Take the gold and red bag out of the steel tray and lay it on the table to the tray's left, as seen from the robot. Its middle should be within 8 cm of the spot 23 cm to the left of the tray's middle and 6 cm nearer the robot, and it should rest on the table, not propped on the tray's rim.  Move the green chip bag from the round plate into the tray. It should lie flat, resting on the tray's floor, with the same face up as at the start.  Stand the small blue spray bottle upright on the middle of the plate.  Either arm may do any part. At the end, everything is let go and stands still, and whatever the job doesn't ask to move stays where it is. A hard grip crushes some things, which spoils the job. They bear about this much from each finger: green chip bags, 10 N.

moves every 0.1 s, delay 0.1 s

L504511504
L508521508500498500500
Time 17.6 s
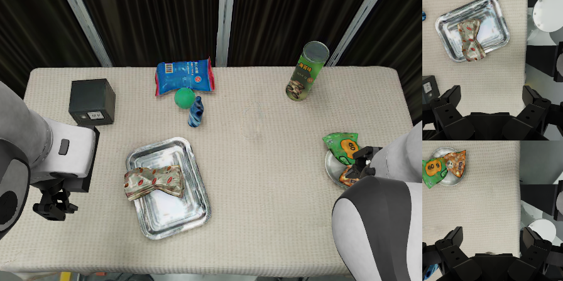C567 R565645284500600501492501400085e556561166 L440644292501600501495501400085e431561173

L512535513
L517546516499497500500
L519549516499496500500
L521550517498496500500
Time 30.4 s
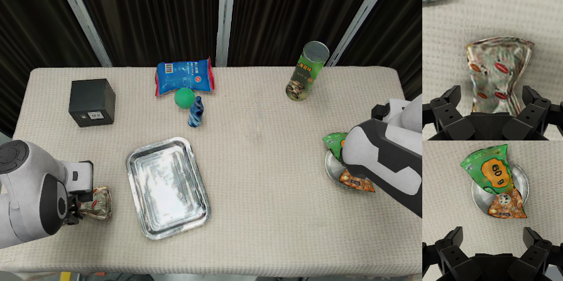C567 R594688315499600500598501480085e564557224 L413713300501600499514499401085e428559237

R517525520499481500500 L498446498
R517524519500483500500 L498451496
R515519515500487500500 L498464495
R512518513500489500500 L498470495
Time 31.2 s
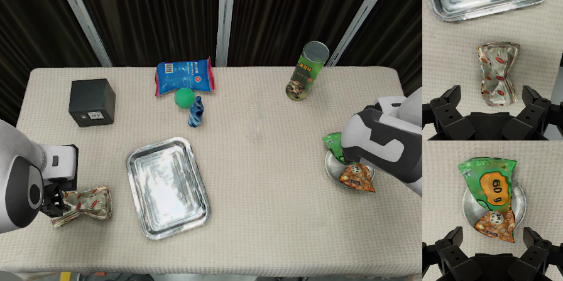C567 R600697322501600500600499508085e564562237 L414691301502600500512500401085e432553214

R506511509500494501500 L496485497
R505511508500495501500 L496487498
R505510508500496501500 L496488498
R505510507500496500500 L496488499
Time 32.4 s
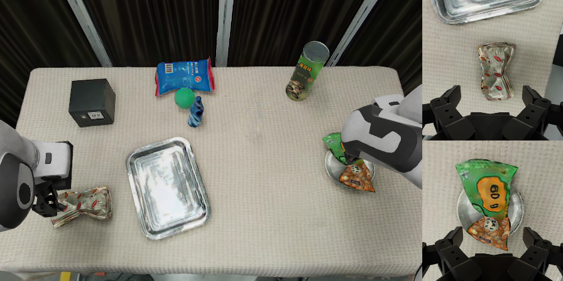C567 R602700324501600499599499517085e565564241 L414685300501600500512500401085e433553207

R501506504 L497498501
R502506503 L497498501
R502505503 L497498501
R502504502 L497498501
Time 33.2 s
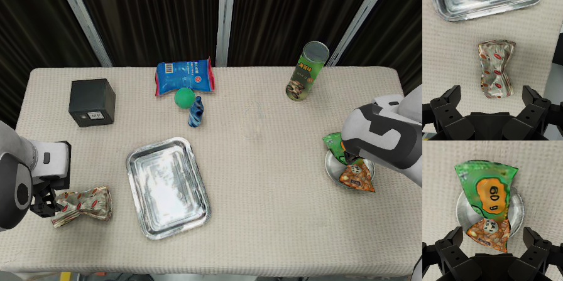C567 R602701325500600499598500517085e566565242 L413684300501600500513500401085e433553206

hold
hold
hold
hold
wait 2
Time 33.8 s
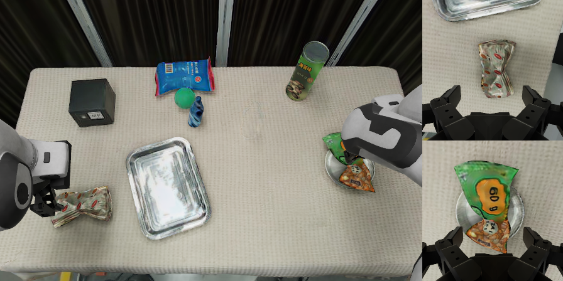C567 R602701325500600499598500518085e566565242 L413684300500600500513500401085e433553206

hold
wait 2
R500503500
R500506500
R500509500
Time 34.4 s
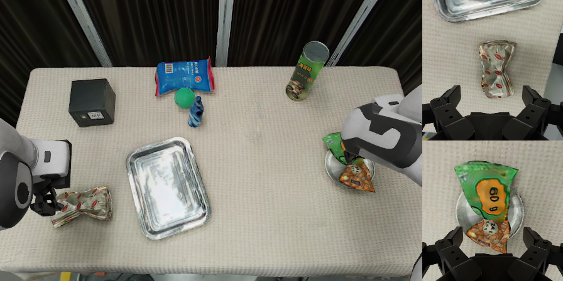C567 R602701325500600499598500518085e566565243 L413684300500600500513500401085e433553206

R501511499
R501511499
R501511499
R501511500
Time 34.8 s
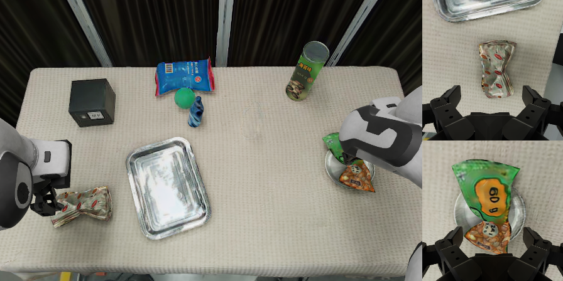C567 R602704325500600499598500518085e566566244 L413684300500600500513500401085e433553206

R501510500
R501510500
R500508501
R500508501
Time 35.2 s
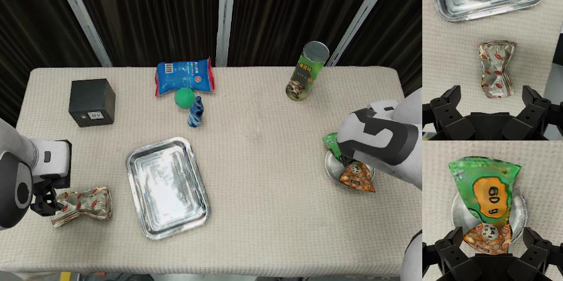C567 R602708325500600499598500517085e566567246 L413684300500600500513500401085e433553206

R500508501
R501509501
R501510501500499500500
R501510501
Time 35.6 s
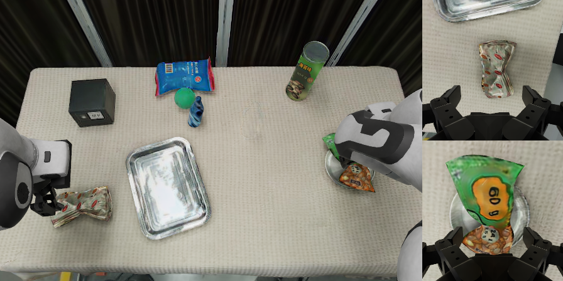C567 R602710325500600499598501518085e566568248 L413684300500600500513500401085e433553206

R501510501
R501510501
R501510501
R501511501
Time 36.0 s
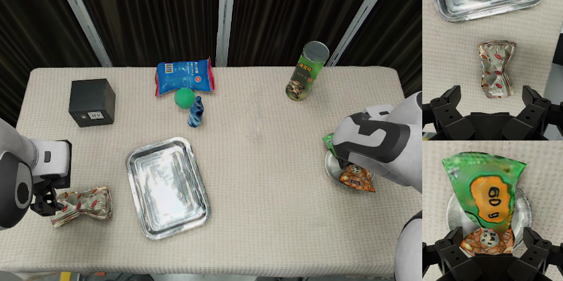C567 R602713325500600499598501518085e567570250 L413684300500600500513500401085e433553206

R501511501
R501511501
R501510502
R501510502
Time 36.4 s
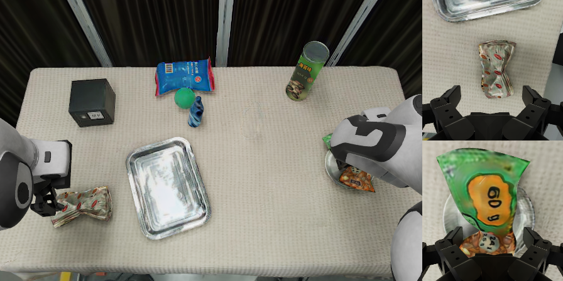C567 R602716324500600499598501518085e567571252 L413684300500600500513500401085e433553206

R501510502
R501510502
R501508501
R501505501
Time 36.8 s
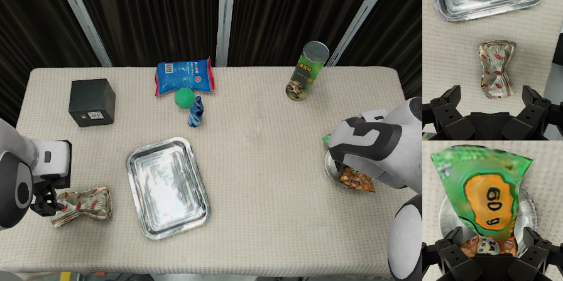C567 R602719325500600499598501518085e568573253 L413684300500600500513500401085e433553206

R501502501
hold
hold
hold
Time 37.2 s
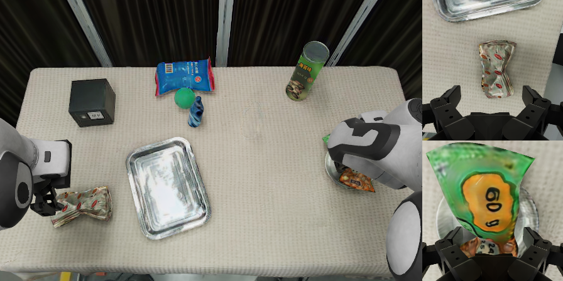C567 R603720325500600499598501518085e568573254 L413684300500600500513500401085e433553206

hold
hold
hold
R500500500500499500472
R500500500500499500472
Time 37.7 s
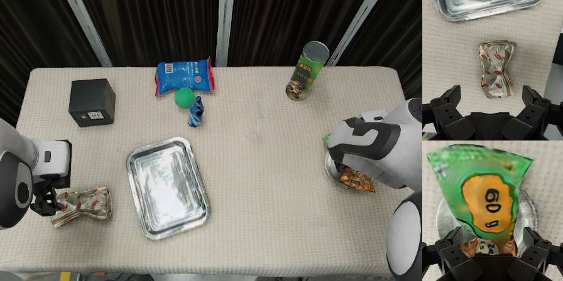C567 R603720325500600499598501518084e568573254 L413684300500600500513500401085e433553207

R500500500500500500475
R500500500500500499484
R500500500500500499492
hold
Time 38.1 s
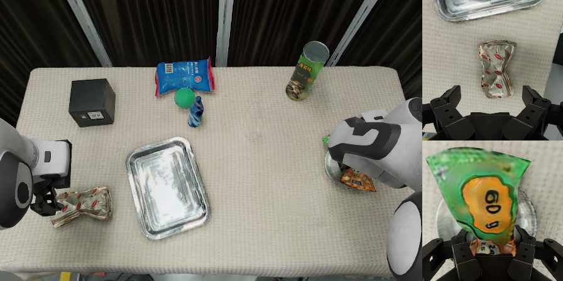C567 R603719325500600500598500519057e568573254 L413684300500600500513500401085e433553207

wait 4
R499501498
R499501498
R499487498
R499473498
R485458496
R472446493499500500500
R457453488
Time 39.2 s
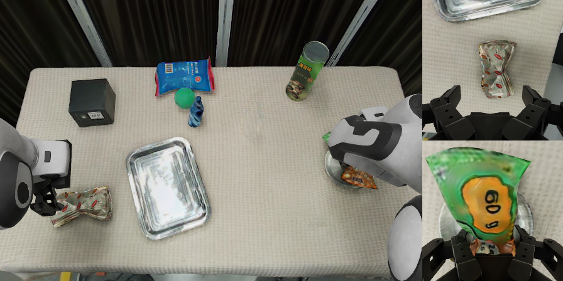C567 R602715327501600500598499520057e567572252 L413684300500600500513500401085e433553207

R449466483499499501500
R447480479
R462490479
R464494481
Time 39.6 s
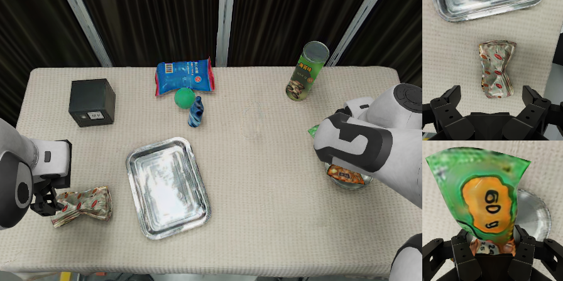C567 R588707326500600501597500522057e562566245 L413684300500600500513500401085e433553207

R464494484499500500500
R458494486
R466492488
R464492488500500499500
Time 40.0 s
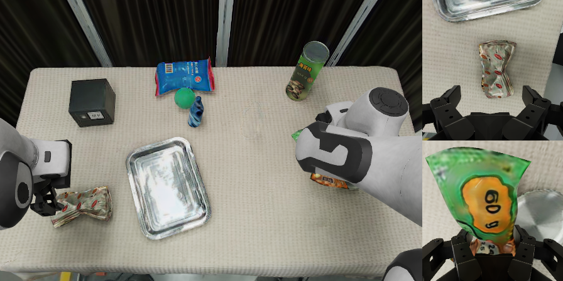C567 R577708324499600499597501523057e560565243 L413684300500600500513500401085e433553207

R463492487
R458493487500500499500
R467492488
R465493488501500500500
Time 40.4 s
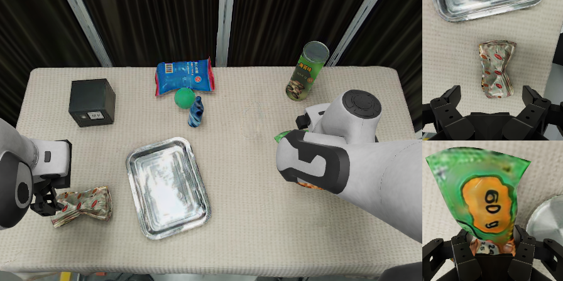C567 R565708323500600499597501525057e556564242 L413684300500600500513500401085e433553207

R464493488
R459493487501500499500
R468493488
R466493488500500499500
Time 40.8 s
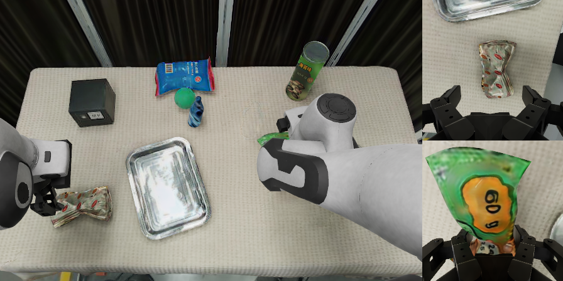C567 R553709321500600499597501526057e554564241 L413684300500600500513500401085e433553207

R464493488500500499500
R460493488500500499500
R469493489
R467493489501500500500
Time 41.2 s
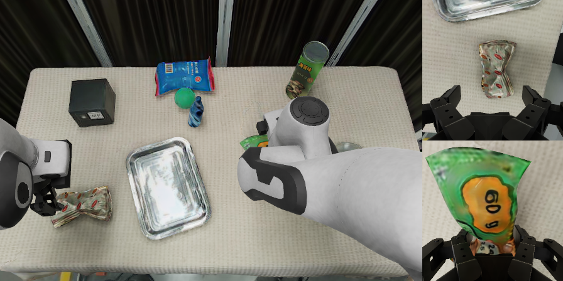C567 R542709320500600499596501528057e550564240 L413684300500600500513500401085e433553207

R466494490
R461494489501500499500
R470494490
R467495491500500499500
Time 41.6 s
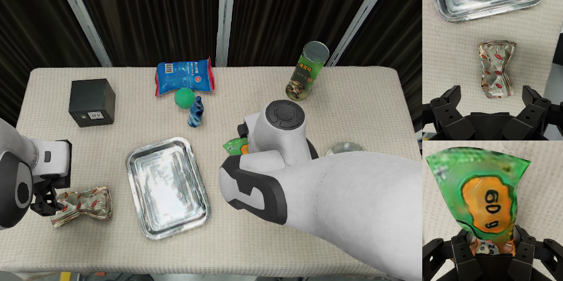C567 R530709318499600499596501529057e547564240 L413684300500600500513500401085e433553207

R466496492500500499500
R461496493500499499500
R470496496
R467497497
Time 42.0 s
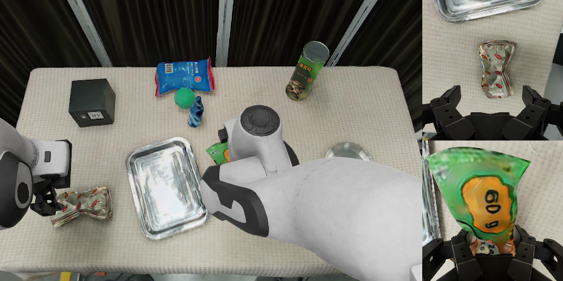C567 R519709315499600499595501531057e544564239 L413684300500600500513500401085e433553207

R465499498
R459500498500500498500
R468501499
R466501498
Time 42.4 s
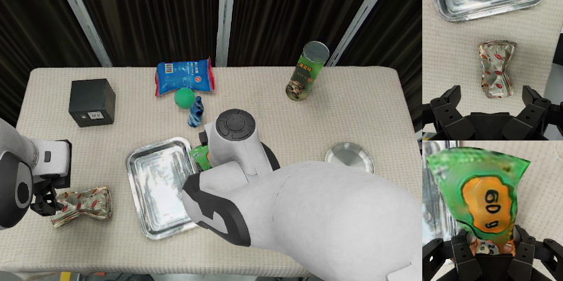C567 R508709313499600500595501532057e541564239 L413684300500600500513500401085e433553207

R465501499499500498500
R460500498
R469500499
R467500498499500498500
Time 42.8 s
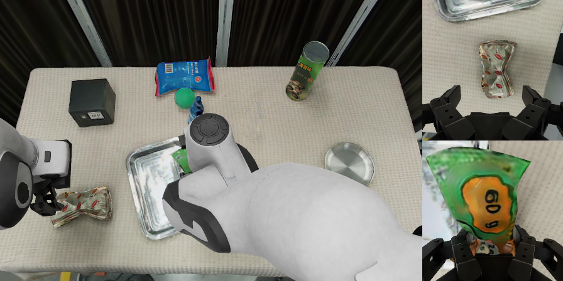C567 R496709312498600501594501534057e537566240 L413684300500600500513500401085e433553207

R466500498
R465500498498500497500
R469500499498500497500
R474504500498500497500
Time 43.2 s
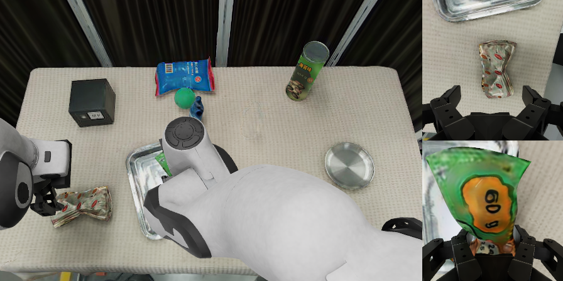C567 R485710311498600501594502535057e534568241 L413684300500600500513500401085e433553207

R481507501
R486509502499501497500
R489508502499501497500
R490506502
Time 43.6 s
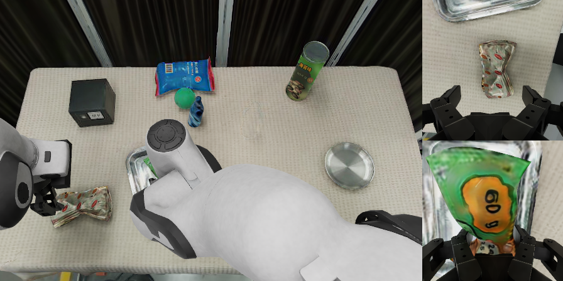C567 R478712310498600500593502536057e530570242 L413684300500600500513500401085e433553207

R491504502
R492503502
R492503502
R492503502
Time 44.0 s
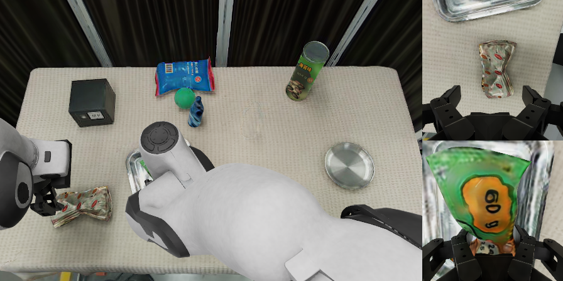C567 R476714309499600500593502536057e528572244 L413684300500600500513500401085e433553207

R494502503
R496500503
R498499503
R500497503
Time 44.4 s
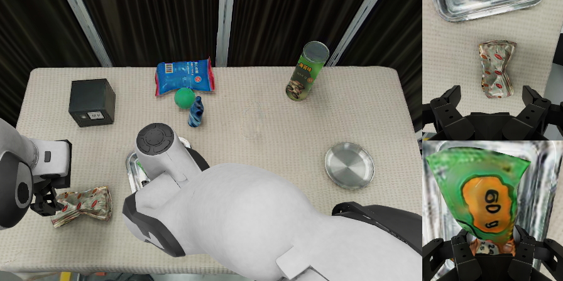C567 R474716309499600499593501536057e527573244 L413684300500600500513500401085e433553207

R500497503
R501497503
R501497503
R501497503
R501497503
R501497503
R501497502
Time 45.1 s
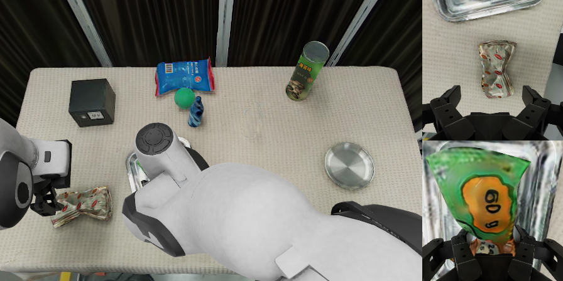C567 R474716310499600500593501536057e527573244 L413684300500600500513500401085e433553207

R501498501
hold
hold
hold
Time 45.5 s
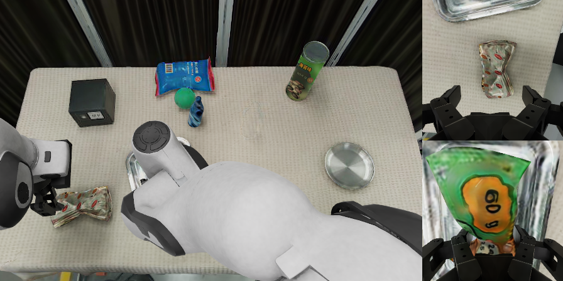C567 R474715310500600500594500535057e527573245 L413684300500600500513500401085e433553207

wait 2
R501507500
R501513500
R501518500
R500520502
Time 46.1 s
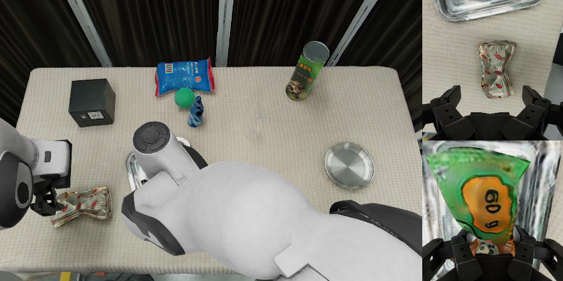C567 R474716309501600499594500535057e527574245 L413684300500600500513500401085e433553207

R499517504
R498514505
R498508505
R498504505
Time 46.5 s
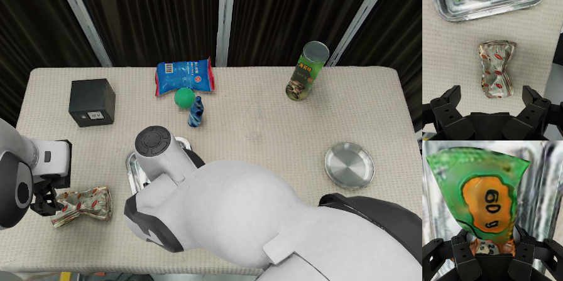C567 R475721309502600498594499535057e525576247 L413684300500600500513500401085e433553207

R498504505502500502519
R498503505502500502519
R498503504502500502516
R498502504502500502508
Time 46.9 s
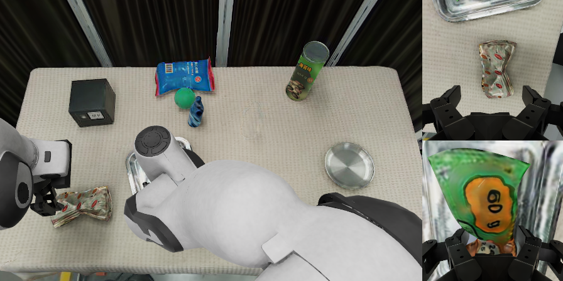C567 R474721309502600498594499535072e525576247 L413684300500600500513500401085e433553207

R499488504
R499475504
R500454505
R502435505
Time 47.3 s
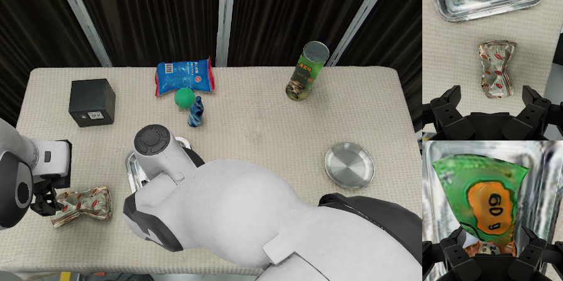C567 R473719310501600499594500535076e526575246 L413684300500600500513500401085e433553207

R507427517501497501500
R511427528500493501500
R514442535500491501505
R515458538499490501505
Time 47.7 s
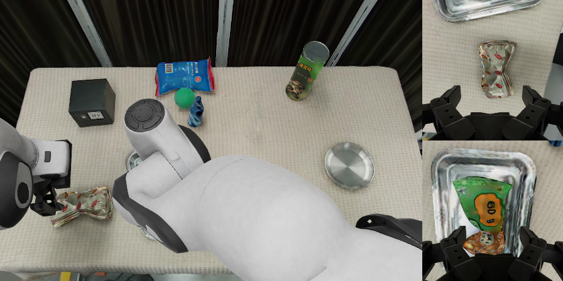C567 R474700317501600501593499537077e531569241 L413684300500600500513500401085e433553207

R513471538499489501500
R511480539498489501500
R508483540498488501500
R507485543498488502500
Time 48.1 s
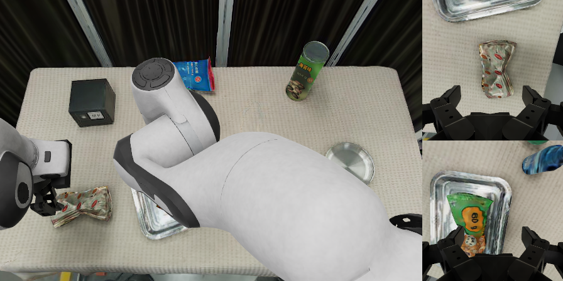C567 R479689329502600501590498544081e535568241 L413684300500600500513500401085e433553207

R506490546498488502500
R506493548498488502500
R505495549498487502500
R505499550498487502500
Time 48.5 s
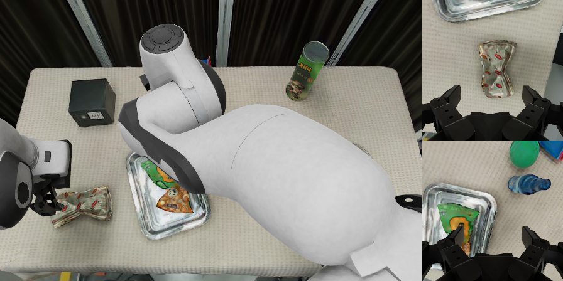C567 R483684342502600501585498552081e535571247 L413684300500600500513500401085e433553207

R504503551499487502500
R504505549499488502500
R501506538499490502500
R500506533499491502500
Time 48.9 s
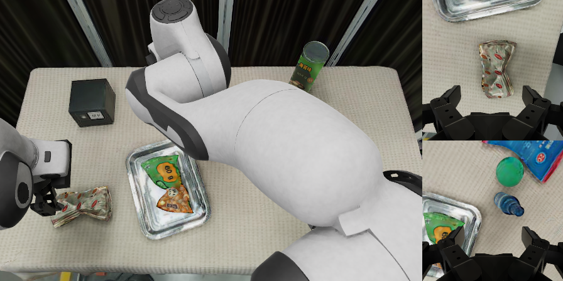C567 R486683355502600501580498560081e535577254 L413684300500600500513500401085e433553207

R499504528499491502500
R498503526499492502500
R499502523499493502500
R499502520499493502500
